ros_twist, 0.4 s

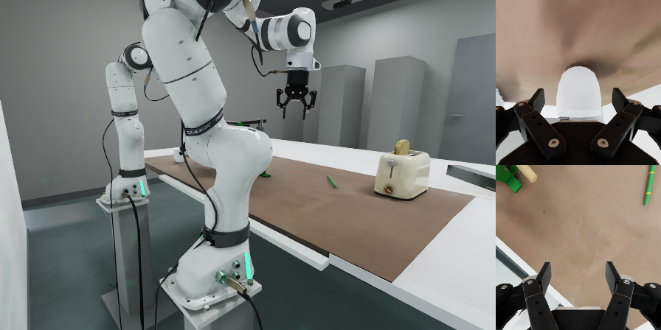R 386 -289 297, 2 9 -100, 73 -68 -5, 69. L 341 534 57, -27 66 -71, -93 -38 0, 87. Camera -346 -914 327, 62 75 -22, 77 -64 0

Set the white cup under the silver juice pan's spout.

right_twist: {linear: {x: -0.042, y: -0.027, z: -0.026}, angular: {x: -0.09, y: 0.04, z: -0.05}}
right_gripper: {position: 0.069}
left_twist: {linear: {x: 0.000, y: 0.001, z: 0.001}, angular: {x: 0.00, y: 0.00, z: 0.00}}
left_gripper: {position: 0.088}
